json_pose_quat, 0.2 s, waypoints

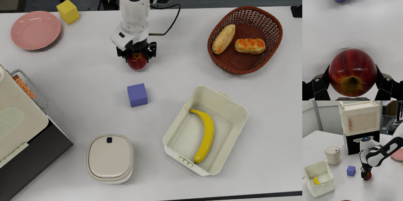R 517 39 32, 0 0 -100, 0 -100 0, 77. Camera 1068 88 858, -42 1 -91, -2 100 2
{"arm": {"position": [0.517, 0.039, 0.032], "rotation": [0.001, 1.000, 0.002, 0.002], "gripper": 0.077}}

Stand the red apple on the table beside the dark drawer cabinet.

{"arm": {"position": [0.519, 0.038, 0.035], "rotation": [0.001, 1.000, 0.002, -0.003], "gripper": 0.036}}
